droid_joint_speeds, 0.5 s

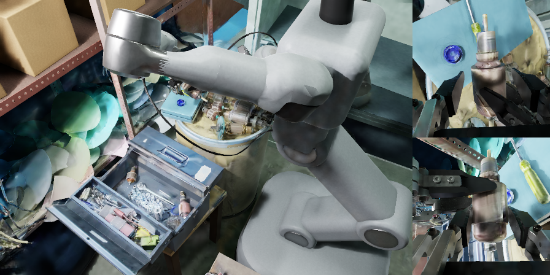R joints -80 70 9 133 79 -17 45, 416 -38 309, 75 40 -53, -18 -65 -74, 44. L joints -49 -62 101 -102 -162 26 -17, 437 -35 317, 1 -48 -88, -25 -85 47, 57. Camera -82 755 1109, 32 -58 -75, -87 -49 0

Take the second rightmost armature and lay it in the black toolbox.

[0.00, 0.00, 0.00, 0.00, 0.00, 0.00, 0.00, 1.00, 0.09, 0.02, -0.08, 0.01, 0.04, 0.00, -0.06, 0.43]
